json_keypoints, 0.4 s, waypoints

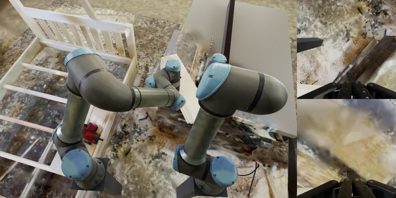R 508 -296 19, -3 12 -99, -93 -36 -1, 0. L 448 -137 18, -7 -12 -99, 93 35 -11, 0. Camera -153 -3 987, 53 2 -85, 4 -100 0
{"right": {"points": [511.7, -310.2, 138.2, 517.1, -292.0, 19.2, 498.4, -299.2, 19.0]}, "left": {"points": [456.5, -122.8, 137.0, 457.8, -133.4, 17.0, 438.9, -140.6, 19.2]}}

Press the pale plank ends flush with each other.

{"right": {"points": [440.2, -339.8, 137.4, 448.1, -319.8, 18.9, 429.4, -326.9, 18.1]}, "left": {"points": [390.3, -147.6, 135.5, 388.1, -159.7, 15.7, 369.5, -166.8, 18.5]}}
